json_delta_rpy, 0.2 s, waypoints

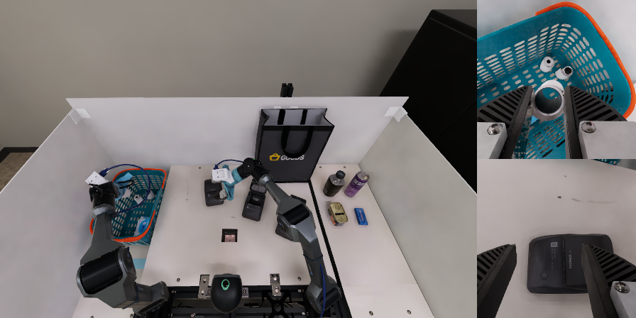R 414 103 265, 0 68 -74, 98 16 14, 61. L 373 499 320, 52 33 -79, 78 -56 27, 27. Camera -78 -1 1063, 64 -1 -76, -1 -100 0

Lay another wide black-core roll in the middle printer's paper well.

{"right": {"position": {"x": -0.2, "y": 0.1, "z": 0.1}, "rotation": {"roll": 0.0, "pitch": 0.1, "yaw": -0.1}, "grip": 0.64}, "left": {"position": {"x": -4.5, "y": -44.7, "z": 7.3}, "rotation": {"roll": -4.2, "pitch": -1.4, "yaw": -4.7}, "grip": 0.00}}
